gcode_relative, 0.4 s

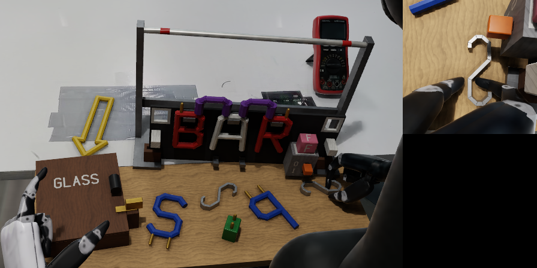R 429 -198 5, -1 50 -87, 100 1 0, 13, tips -6 92 167, -6 132 175, -16 96 119, -34 97 119, -51 98 109. L 315 259 168, 77 -63 13, 47 69 54, 95, tips -16 66 170, -18 177 172, 1 103 122, 22 107 121, 38 110 118. Camera -115 202 719, 70 -17 -70, -14 -98 10

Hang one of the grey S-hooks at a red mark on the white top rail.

T1 G91 G1 X0.0 Y0.0 Z0.0 A-0.1 B-0.4 C0.2 S0.0
T1 M100 (thumb) 0.0 3.1 -1.2
T1 M100 (index) 0.1 -3.7 -1.3
